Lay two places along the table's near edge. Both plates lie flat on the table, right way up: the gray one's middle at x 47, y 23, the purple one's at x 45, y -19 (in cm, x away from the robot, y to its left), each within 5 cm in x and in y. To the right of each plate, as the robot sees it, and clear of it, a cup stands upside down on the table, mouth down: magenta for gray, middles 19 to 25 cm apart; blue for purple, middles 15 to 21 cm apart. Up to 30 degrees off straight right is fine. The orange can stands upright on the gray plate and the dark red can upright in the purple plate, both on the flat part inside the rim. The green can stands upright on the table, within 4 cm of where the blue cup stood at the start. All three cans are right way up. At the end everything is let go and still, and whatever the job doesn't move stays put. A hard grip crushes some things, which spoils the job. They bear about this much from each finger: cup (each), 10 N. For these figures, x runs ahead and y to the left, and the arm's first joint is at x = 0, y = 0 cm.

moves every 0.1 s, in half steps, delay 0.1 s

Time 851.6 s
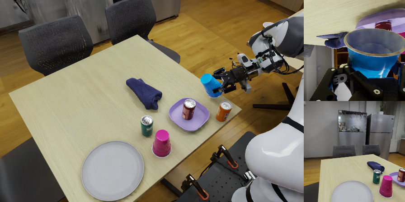C550 R573698436408535482518498402073e613586368

R493532528501500519500
R491524524502500513500e518562511
R491518522504500512500e518552507
R495516516503498510500
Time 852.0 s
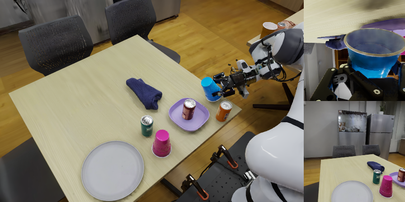C550 R573703437406530482518499402073e616595371

R499516513502498506500
R500518510502498506500
R497518510
R496518508
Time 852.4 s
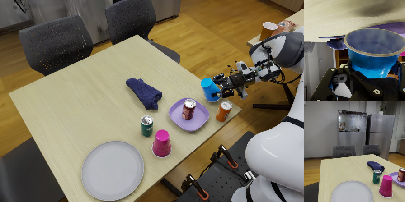C550 R573706438406529483518499402073e618598371

R496516508
R496510505e513526501
R496506505e512522499
R498502507
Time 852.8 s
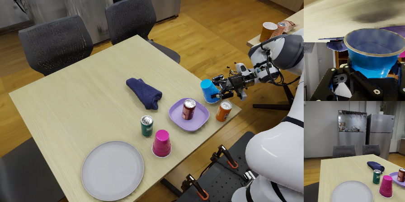C550 R573708438406528482519499402073e618600371

R500504510
R497504510
R494506509
R495506506
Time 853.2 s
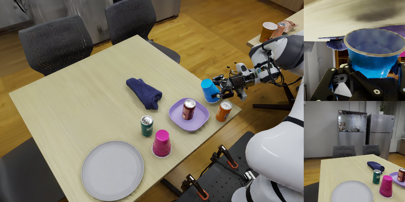C550 R573707438405527482518500402073e620601371

R496504505
hold
hold
hold
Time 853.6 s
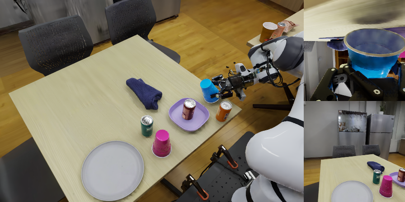C550 R573709439405527482518500402073e620603371

R500496497
R499496496
R499496496
R499498496
hold
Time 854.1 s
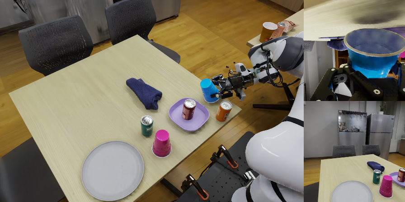C550 R573708439405527482519500402073e620603371

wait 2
R500504497
R502508499
R502508499499500498514
R502506499499500498514
R503506500499500498512
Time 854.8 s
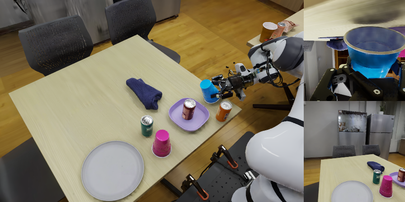C550 R573708439405526482519500402084e620603371

R503506500
R503506500e512504496
R503504500e514506495
R508498504
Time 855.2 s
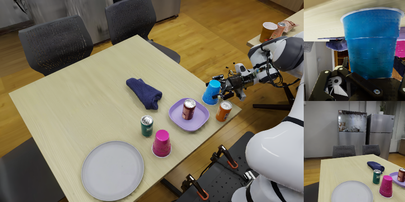C550 R573709438406527480520499402087e620603371

R513492511
R527474513
R535458514
R544428512
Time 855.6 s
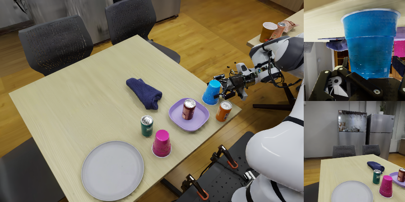C550 R576707439406528481519499402087e621602370

R552404509
R547394500504498492500
R540394490507496485500
R524412472510494473500e488368457
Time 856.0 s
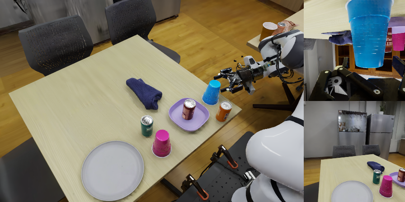C550 R584696442406530482519501402087e623596368

R510428453511492464500e470350450
R502446442514494455500
R497456435516494451500
R494464428518492447500
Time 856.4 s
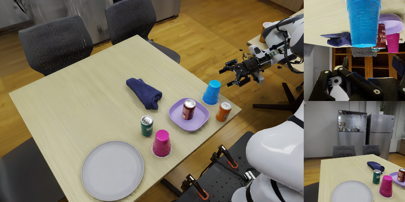C550 R587688440414547481523502403087e619580363

R495468422518490447500
R501478417520490446500
R506484414520490446500
R509490411521490447500
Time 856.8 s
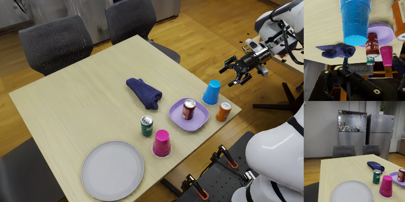C550 R586685434430569481529503404087e610564355

R511492410519492449500
R511496410519492449500
R512498412518492447500
R512504415518492447500
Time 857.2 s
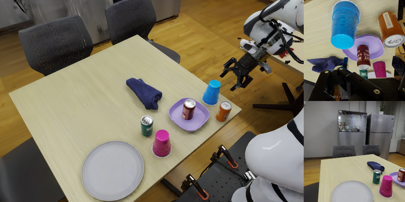C550 R588685426451586485535504406087e602552346

R512508419518492447500
R511512425519492449500
R511514430518494454500
R511510440516496464500
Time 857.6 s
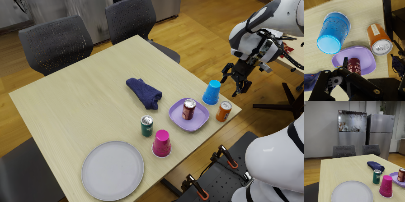C550 R588688419475596491540502408087e595546338

R512508446513496471500
R514506455511498474500
R514504458511498477500
R510504460509498478500
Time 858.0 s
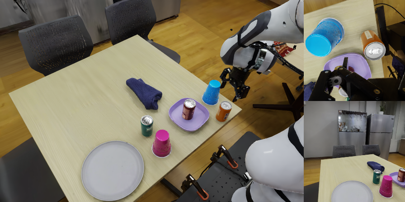C550 R589691414489599495543500409087e592544334

R507500465508498484500
R506500468508498484500
R507500470509498486500
R507498472509500488500
